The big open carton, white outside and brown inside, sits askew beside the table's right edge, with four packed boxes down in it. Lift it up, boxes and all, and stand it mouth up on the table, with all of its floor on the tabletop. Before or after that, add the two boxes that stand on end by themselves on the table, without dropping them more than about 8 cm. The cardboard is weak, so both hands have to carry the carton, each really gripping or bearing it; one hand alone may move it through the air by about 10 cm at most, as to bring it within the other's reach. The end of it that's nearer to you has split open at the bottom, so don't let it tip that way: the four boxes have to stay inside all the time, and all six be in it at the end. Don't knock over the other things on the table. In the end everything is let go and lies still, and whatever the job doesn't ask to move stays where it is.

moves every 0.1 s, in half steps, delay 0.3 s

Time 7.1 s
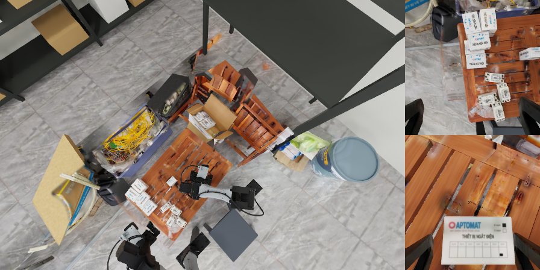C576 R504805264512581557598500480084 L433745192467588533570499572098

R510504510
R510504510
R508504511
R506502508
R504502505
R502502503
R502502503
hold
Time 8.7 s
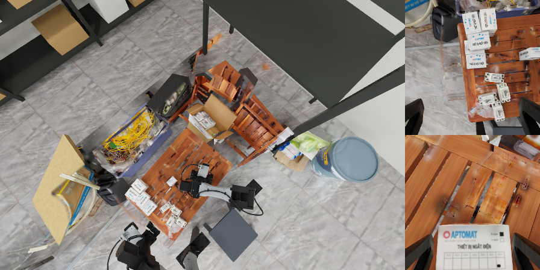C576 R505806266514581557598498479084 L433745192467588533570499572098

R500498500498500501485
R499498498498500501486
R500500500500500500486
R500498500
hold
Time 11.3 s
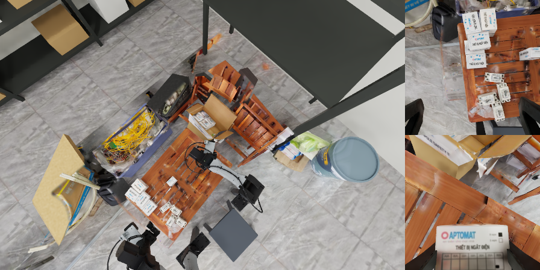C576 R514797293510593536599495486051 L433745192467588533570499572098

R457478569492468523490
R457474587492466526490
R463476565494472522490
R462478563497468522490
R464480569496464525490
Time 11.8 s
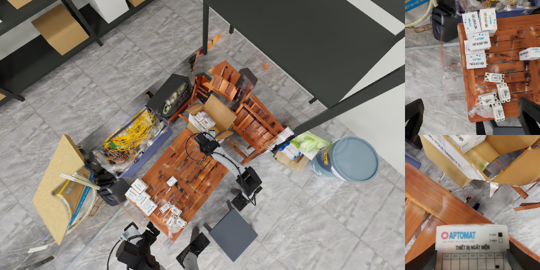C576 R514800308500596527600501498051 L433745192467588533570499572098

R466480585497462527490
R478488588500462530490
R482494583501458532490
R484496576503458530490
R492498573505458531490
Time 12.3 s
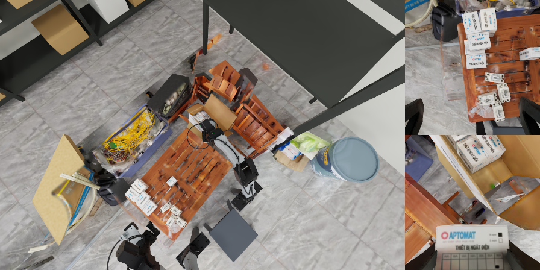C576 R513802323488597521599510513051 L433745192467588533570499572098

R497502570508458531490
R498500564508462531490
R497496557510464530490
R490490547511468529490
R485484541512472526490
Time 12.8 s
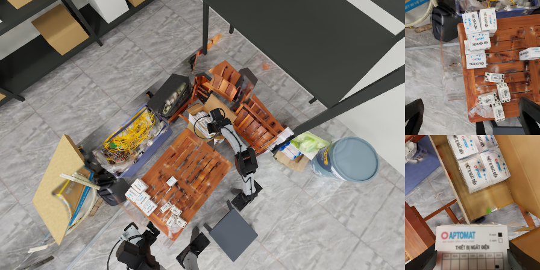C576 R519809338473595516593521531051 L433745192467588533570499572098

R482478536512476523490
R481476534511480522490
R479476533511484522490
R481474531511486519490
R481474529511488519490
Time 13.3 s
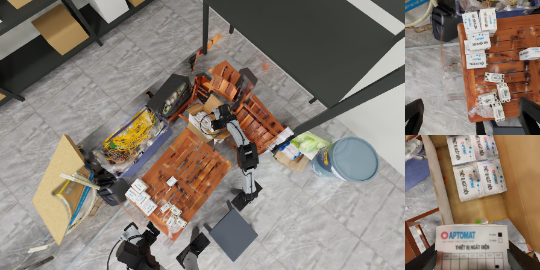C576 R524814344463592513586528543051 L433745192467588533570499572098

R481474529510488517490
R481474529509488518490
R481474529509490518490
R481472521508492517490
R478468517506492515490
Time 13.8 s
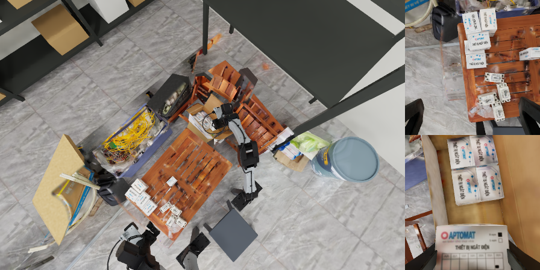C576 R525816347459590513582530548051 L433745192467588533570499572098

R473466517508494514490
R473466517508494514490
R475468516506496515490
R475468516506496515490
R475468516505496514490
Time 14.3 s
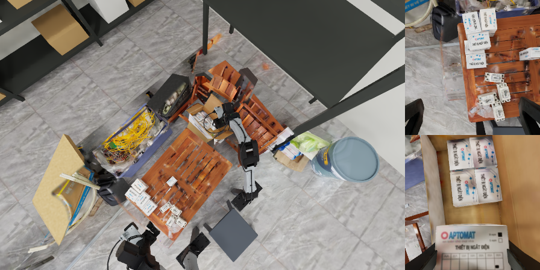C576 R526817349458590512581531550051 L433745192467588533570499572098

R476468515507496512490
R476468515507496512490
R476468515507496512490
R476468515507496512490
R476468515507496512490
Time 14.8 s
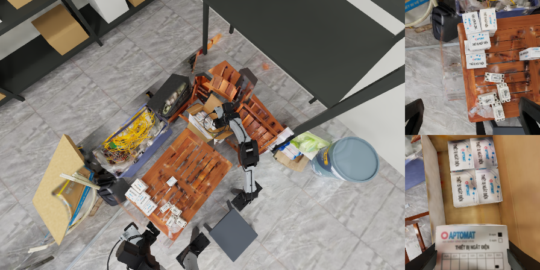C576 R526817349457590513581531550051 L433745192467588533570499572098

R476468515507496512490
R476468515507496512490
R480472513506496511490
R483480508504496509490
R490488503502498506490
R493492500
R494494499
R496494501
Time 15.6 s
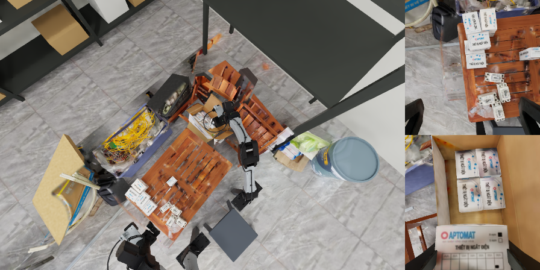C576 R524814350453587514579534552051 L433745192467588533570499572098

R494494499
R497494500
R497494500
R494494499
R497494500
R492508499
R489522498501498504490
R486546491
R485574474492498503490
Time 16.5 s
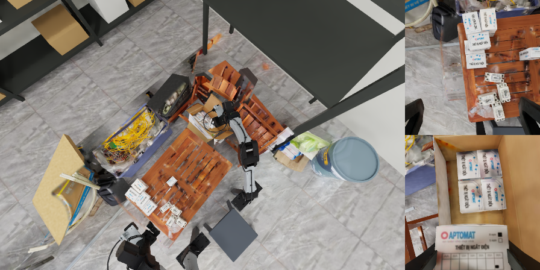C576 R523813351453587515578534552051 L433745192467588533570499572098

R486600461487498500490
R487606455484498499490
R485590456486498498490
R483574458487498500490
R481560461490500500490
